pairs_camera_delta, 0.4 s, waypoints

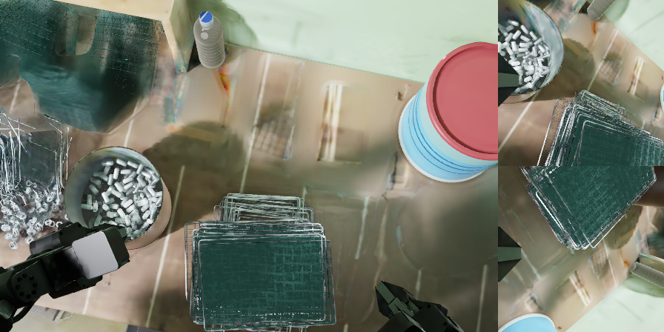R 192 176 873, -33 -45 83, 67 -73 -13, 0. L -188 97 878, 41 -21 89, 38 92 4, 0. Camera 1058, 0 -20 -98

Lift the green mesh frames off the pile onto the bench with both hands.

R: position x=-30 y=-21 z=-7 rotation rx=-1.9 ry=+5.4 rz=-28.8 | L: position x=+52 y=+24 z=-8 rotation rx=+4.6 ry=-1.2 rz=+20.3
